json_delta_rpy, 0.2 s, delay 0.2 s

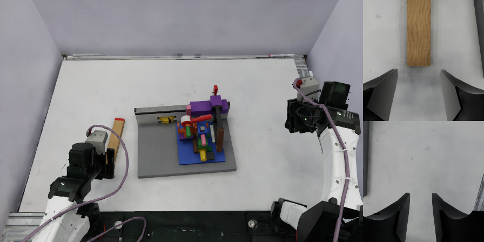R 276 -350 204, 63 12 -77, 19 -98 0, 31. L 194 283 65, 71 -8 -70, -10 -99 0, 61. Camera -168 9 954, 52 0 -86, -1 -100 0

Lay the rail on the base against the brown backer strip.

{"right": {"grip": 0.36}, "left": {"position": {"x": 3.7, "y": -0.9, "z": -7.3}, "rotation": {"roll": 0.2, "pitch": 0.0, "yaw": -0.1}, "grip": 0.67}}
